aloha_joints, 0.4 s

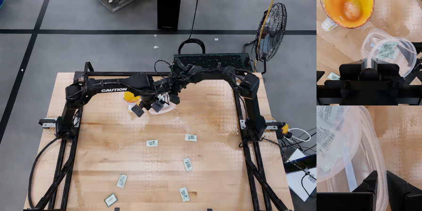R joints -36 122 77 -17 -29 -27, 216 -29 40, -14 61 -78, 99 2 -16, 8. L joints 16 120 102 -64 -5 61, 126 43 112, 12 -12 -99, 69 -70 17, 6. Camera -307 6 1039, 42 0 -91, 1 -100 0
[0.278, 2.103, 1.781, -1.117, -0.086, 1.067, 0.08, -0.622, 2.131, 1.345, -0.301, -0.508, -0.471, 0.10]

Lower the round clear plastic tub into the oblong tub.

[0.274, 2.119, 1.696, -1.018, -0.097, 1.060, 0.00, -0.622, 2.131, 1.345, -0.301, -0.508, -0.471, 0.00]
